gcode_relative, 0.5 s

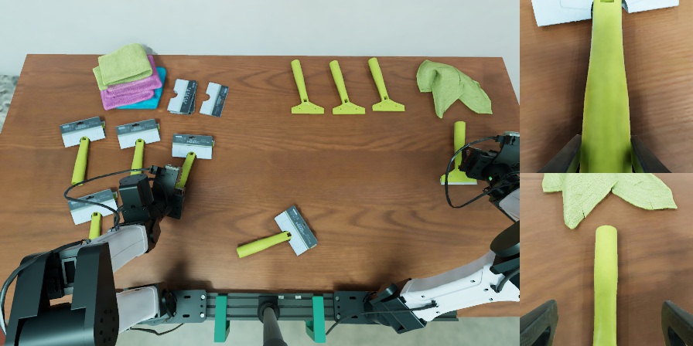R 385 -558 84, 82 -15 -55, -18 -98 -1, 66. L 293 252 19, 64 -18 -75, -25 -97 1, 27. Camera 64 34 794, 34 -1 -94, 0 -100 1

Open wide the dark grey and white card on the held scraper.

T1 G91 G1 X-5.1 Y46.3 Z-1.3 A-1.5 B14.8 C18.8 S60.8
T2 G91 G1 X4.2 Y-9.4 Z69.3 A0.2 B0.2 C-6.4 S0.0
